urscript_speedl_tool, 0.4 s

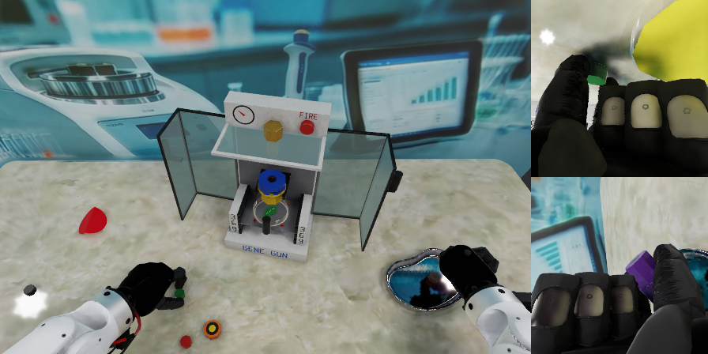R 448 655 380, 59 62 52, 40 34 -85, 24, tips -34 -109 211, -35 -154 210, -15 -109 143, -2 -110 132, 8 -111 124. L -187 703 329, 61 79 12, -18 0 98, 17, tips -21 114 208, -23 152 206, -10 112 139, 3 112 130, 13 114 120. Camera 715, 0 72 70, 100 0 0

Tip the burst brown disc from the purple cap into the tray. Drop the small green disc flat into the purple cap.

speedl(in_tool([-0.004, 0.001, -0.004, -0.02, -0.06, 0.02]), a=5) # right
rq_move(236) # right
set_thumb([0.000, 0.000, 0.000]) # right
set_index([0.000, 0.000, 0.000]) # right
set_middle([0.000, 0.000, 0.000]) # right
set_ring([0.000, 0.000, 0.000]) # right
set_little([0.000, 0.000, 0.000]) # right
speedl(in_tool([0.000, 0.000, 0.000, 0.00, 0.00, 0.00]), a=5) # left
rq_move(251) # left
set_thumb([0.000, 0.000, 0.000]) # left
set_index([0.000, 0.000, 0.000]) # left
set_middle([0.000, 0.000, 0.000]) # left
set_ring([0.000, 0.000, 0.000]) # left
set_little([0.000, 0.000, 0.000]) # left
